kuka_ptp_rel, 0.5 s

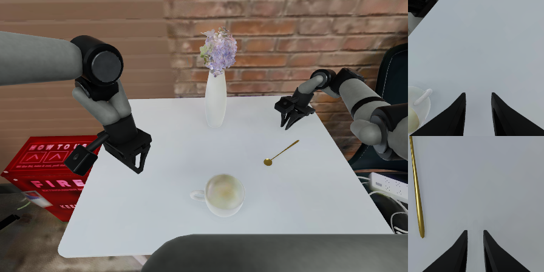R joints -44 12 4 -39 -52 -49 -98, 589 -224 28, -18 25 -95, 81 59 0, 16. L joints -85 64 -87 -111 -95 -72 8, 335 224 140, -14 -5 -99, 61 78 -13, 26. Torso joints 545. Base. Camera 63 63 521, 69 1 -72, 0 -100 -1

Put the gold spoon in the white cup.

R: PTP_REL {A1 -16.50, A2 -0.81, A3 -23.04, A4 31.11, A5 5.97, A6 -7.66, A7 20.96}
L: PTP_REL {A1 0.00, A2 0.05, A3 0.02, A4 -0.02, A5 0.00, A6 -0.01, A7 0.01}
L: GRIP(27.6)
SET_base({forward 0.0, left 0.0, turn_left 0.07})
